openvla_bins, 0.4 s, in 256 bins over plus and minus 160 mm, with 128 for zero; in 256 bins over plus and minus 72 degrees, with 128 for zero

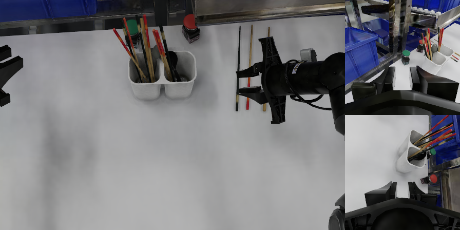R 146 -66 895, -60 -1 80, -18 -97 -15, 21. L -304 -106 831, 63 -47 61, 74 60 -29, 21. Camera 1019, 0 -31 -95

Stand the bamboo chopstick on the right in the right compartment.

152 144 177 141 155 75 64 128 128 128 128 128 128 64
